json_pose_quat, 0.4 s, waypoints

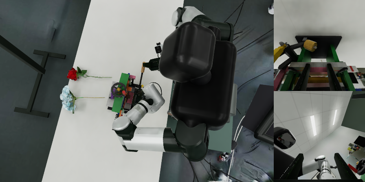R 194 -107 405, 61 37 70, 73 7 -68, 79. L 253 34 124, 43 -1 -90, 1 100 0, 41. Camera 198 234 1250, 5 -22 -97, -98 -22 0
{"right": {"position": [0.194, -0.107, 0.405], "rotation": [0.719, -0.363, 0.132, -0.577], "gripper": 0.079}, "left": {"position": [0.253, 0.034, 0.124], "rotation": [0.222, 0.004, 0.975, -0.003], "gripper": 0.041}}

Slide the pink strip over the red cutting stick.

{"right": {"rotation": [0.719, -0.364, 0.133, -0.578]}, "left": {"position": [0.254, 0.034, 0.127], "rotation": [0.223, 0.005, 0.975, -0.003], "gripper": 0.040}}
